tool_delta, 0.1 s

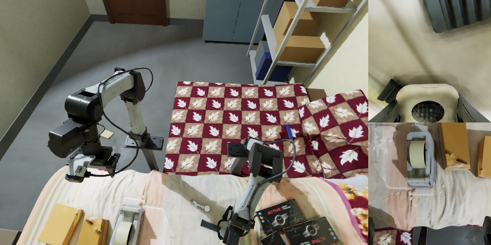R -288 609 200, -3 88 -47, -100 1 9, 98. L 244 989 96, 22 97 7, -76 13 63, 49. Camera 1025, 0 84 55, 100 0 0

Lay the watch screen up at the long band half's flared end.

R500500500500500500500 L506492467502506499487
